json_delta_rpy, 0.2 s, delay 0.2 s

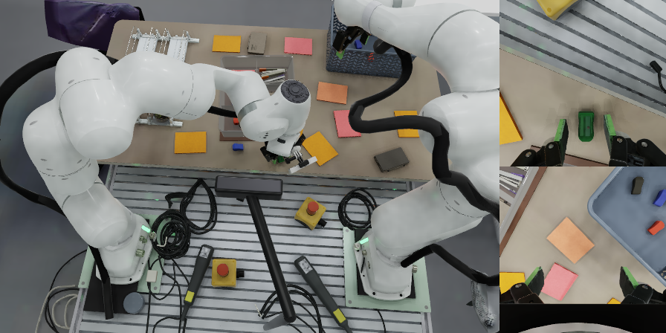R 530 -268 191, 0 0 -100, 63 -78 0, 88. L 240 -76 18, -1 0 -100, -49 87 0, 46. Camera -281 -1 1082, 41 2 -91, 6 -100 1

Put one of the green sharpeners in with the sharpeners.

{"left": {"grip": 0.48}}
